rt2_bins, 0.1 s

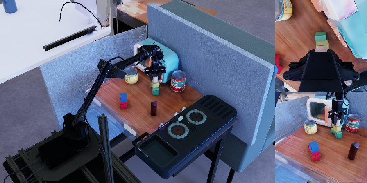R 460 50 83, 0 -2 -100, 83 -56 1, 28. Camera -359 -791 1058, 48 56 -67, 76 -65 -1

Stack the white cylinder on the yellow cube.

0 128 128 128 128 128 128 255
